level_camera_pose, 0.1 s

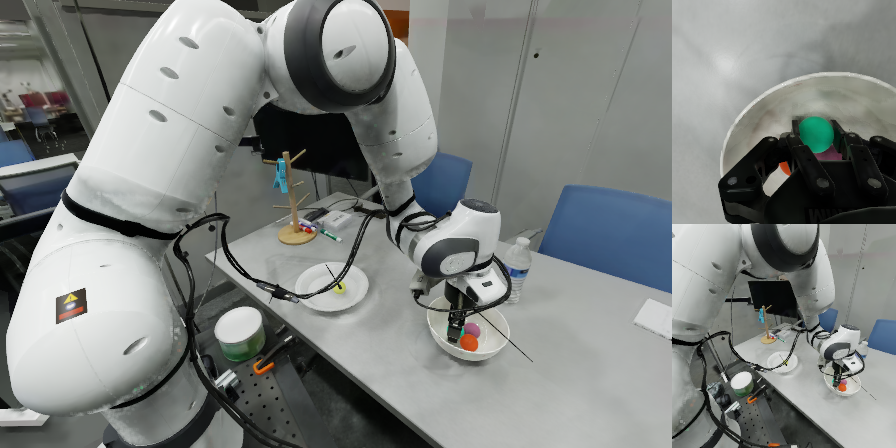R 253 595 492, 0 100 1, 46 -1 89, 39. Camera 625, -3 49 87, 100 6 0
R563649373500600501546499589039

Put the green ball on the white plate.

R563647373500600501546500589020
